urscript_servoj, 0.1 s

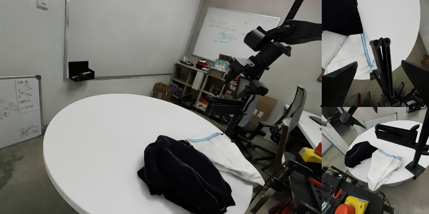R joints -24 125 117 -60 -3 -78, 473 -201 306, 36 -10 -93, 75 -56 35, 86. Camera 392 473 403, 44 -81 -38, -78 -56 28
servoj([-0.4156, 2.1885, 2.0436, -1.0445, -0.0503, -1.3545])
rq_move(1)

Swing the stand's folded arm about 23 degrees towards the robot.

servoj([-0.4192, 2.2236, 2.0844, -1.0571, -0.0402, -1.3910])
rq_move(0)
